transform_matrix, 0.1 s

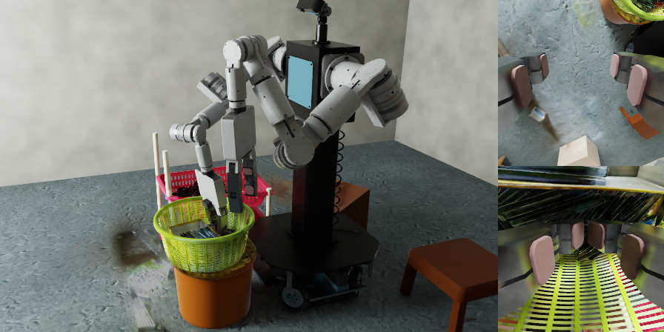R 407 -22 335, -18 -4 -98, 20 -98 1, 16. L 459 415 673, -5 1 -100, -69 -73 3, 102. Camera 901 1675 1273, -32 -88 -34, -94 34 0
right matrix: 0.963 0.201 -0.179 0.407 0.196 -0.980 -0.043 -0.022 -0.184 0.006 -0.983 0.335; gripper: 0.016
left matrix: 0.725 -0.687 -0.055 0.459 -0.687 -0.726 0.010 0.415 -0.046 0.031 -0.998 0.673; gripper: 0.102

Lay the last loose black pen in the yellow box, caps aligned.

right matrix: 0.963 0.199 -0.180 0.403 0.195 -0.980 -0.043 -0.017 -0.184 0.006 -0.983 0.338
left matrix: 0.724 -0.687 -0.056 0.459 -0.688 -0.726 0.010 0.415 -0.047 0.031 -0.998 0.673
